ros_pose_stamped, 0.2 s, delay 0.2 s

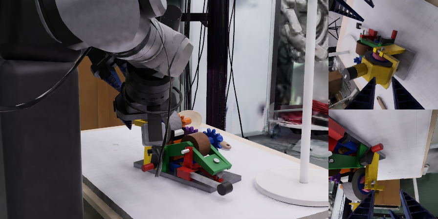R 169 -9 139, 24 66 -71, -95 30 -5, 42. L 210 145 191, 18 -64 -75, -47 61 -64, 27. Camera -261 -909 385, 47 86 -21, 88 -48 0
right_pose: {position: {x: 0.1688, y: -0.0086, z: 0.1388}, orientation: {x: -0.553, y: 0.740, z: 0.208, w: 0.320}}
right_gripper: {position: 0.0420}
left_pose: {position: {x: 0.2103, y: 0.1451, z: 0.1910}, orientation: {x: 0.260, y: -0.897, z: 0.357, w: 0.002}}
left_gripper: {position: 0.0270}

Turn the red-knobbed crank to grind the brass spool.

right_pose: {position: {x: 0.1612, y: -0.0037, z: 0.1336}, orientation: {x: -0.544, y: 0.745, z: 0.213, w: 0.322}}
right_gripper: {position: 0.0424}
left_pose: {position: {x: 0.2108, y: 0.1456, z: 0.1907}, orientation: {x: 0.260, y: -0.897, z: 0.357, w: 0.002}}
left_gripper: {position: 0.0282}
